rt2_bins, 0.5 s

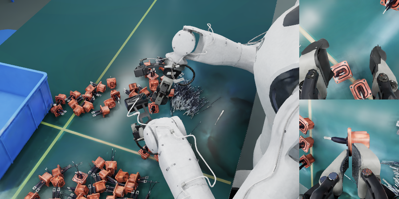R 425 -85 95, 22 48 -85, 19 -88 -44, 4. L 422 54 106, 46 -54 -70, -70 -71 8, 52. Camera 144 727 1001, 25 -65 -72, -93 -36 0

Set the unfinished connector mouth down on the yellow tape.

0 137 151 130 154 137 164 255 135 110 130 111 104 102 143
